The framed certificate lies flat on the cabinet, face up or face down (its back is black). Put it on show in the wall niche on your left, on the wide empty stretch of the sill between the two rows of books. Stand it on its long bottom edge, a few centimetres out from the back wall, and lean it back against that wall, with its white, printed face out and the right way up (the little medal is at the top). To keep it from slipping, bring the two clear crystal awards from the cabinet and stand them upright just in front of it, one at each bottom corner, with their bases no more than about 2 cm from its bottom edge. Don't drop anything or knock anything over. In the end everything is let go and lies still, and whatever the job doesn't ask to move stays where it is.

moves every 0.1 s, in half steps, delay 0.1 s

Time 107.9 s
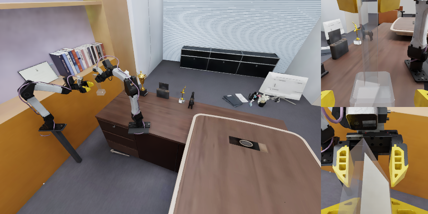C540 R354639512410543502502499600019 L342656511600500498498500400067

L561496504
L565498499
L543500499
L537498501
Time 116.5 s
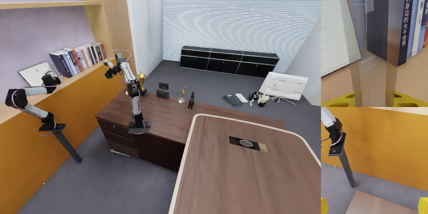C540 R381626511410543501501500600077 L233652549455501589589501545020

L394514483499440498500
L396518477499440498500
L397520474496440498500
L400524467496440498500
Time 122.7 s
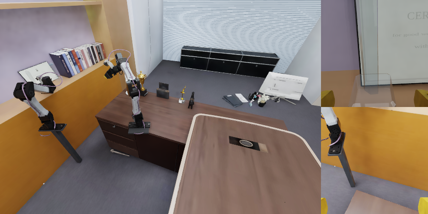C540 R381626512410544501501499600077 L196662536406502535535502594067

L521482478504496499500
L521480478506496501500
L520480479506496501500
L518482480506496501500
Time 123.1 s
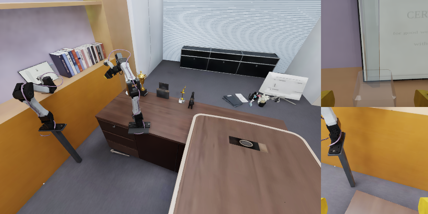C540 R381626512410544501501499600077 L199662535406502535535503594067

L518480480507496500500
L512480482507496500500
L506482484506496501500
L503484486506496501500
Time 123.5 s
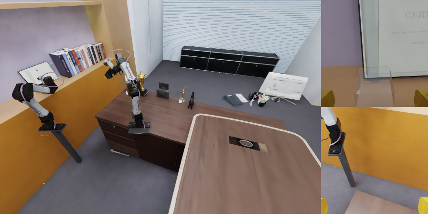C540 R381626512410544501501499600077 L202661534406502534534502594067

L503486486506496501500
L502484489506496501500
L502484489506496501500
L502482492506498501500
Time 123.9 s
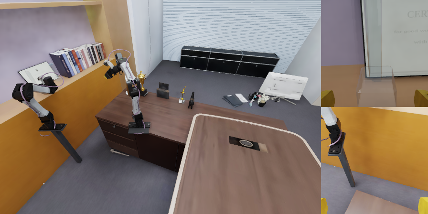C540 R381626512410544501501499600077 L202662533406502533533503594067

L503486493
L501490497
hold
hold
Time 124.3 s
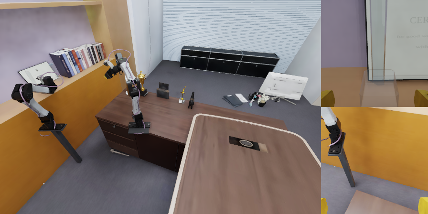C540 R381626512410544501501499600077 L202660532405501533533501595067

hold
hold
hold
hold
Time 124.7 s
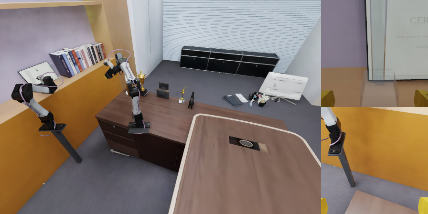C540 R381626512410544501501499600077 L202660532405501533533501595067

hold
hold
hold
hold
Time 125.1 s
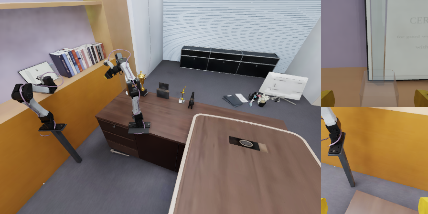C540 R381626512410544501501499600077 L202660532405501533533501595067

hold
hold
hold
hold
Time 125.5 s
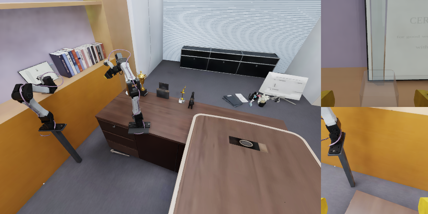C540 R381626512410544501501499600077 L202660532405501533533501595067

done
